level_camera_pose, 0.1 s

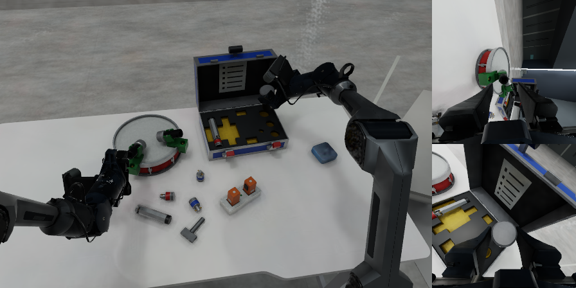R 169 587 715, -53 65 54, 54 -23 81, 46. L -221 599 446, 3 40 92, 7 -92 39, 48. Camera 723, 1 76 65, 100 -2 0
R542647429447565554554477581046 L445650362503540592507408539048

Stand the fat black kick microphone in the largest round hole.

R541649428446565552553479582001 L445650362503539592507408539049
